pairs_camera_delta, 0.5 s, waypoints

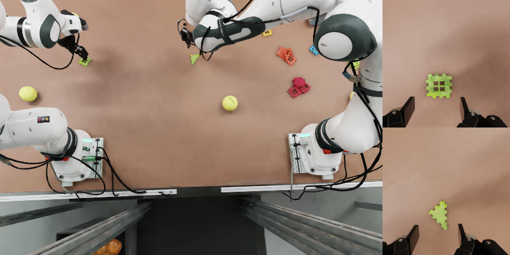R 18 -356 1078, -2 22 97, 85 52 -10, 61. L -520 -336 1093, -2 25 97, 86 49 -11, 69. Camera 1052, 0 -22 -97

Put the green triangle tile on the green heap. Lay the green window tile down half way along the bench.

R: position x=-6 y=+0 z=+15 rotation rx=+0.0 ry=+1.1 rz=-0.1 grip=+1 | L: position x=+1 y=-8 z=-1 rotation rx=+1.7 ry=+0.9 rz=-1.4 grip=+1
